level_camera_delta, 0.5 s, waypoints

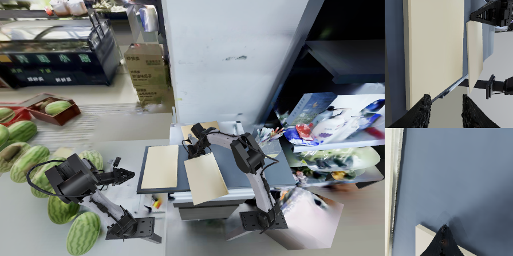R -14 867 465, -50 85 -13, 78 52 35, 0. L -310 803 328, 84 44 32, 48 -87 -7, 30. Camera 885, 0 78 62, 100 0 0

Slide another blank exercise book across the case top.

R516505460501486493501 L500500500
